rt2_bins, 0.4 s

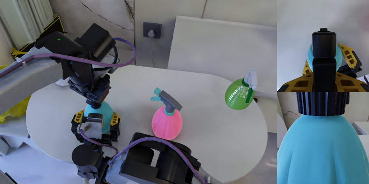R 282 126 59, 100 -2 0, -2 -100 0, 87. L 290 119 175, 24 -9 -97, -48 -88 -3, 16. Camera -107 -22 819, 53 3 -85, 6 -100 0

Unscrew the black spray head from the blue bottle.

0 128 128 128 128 128 128 56 125 133 128 128 126 217 254
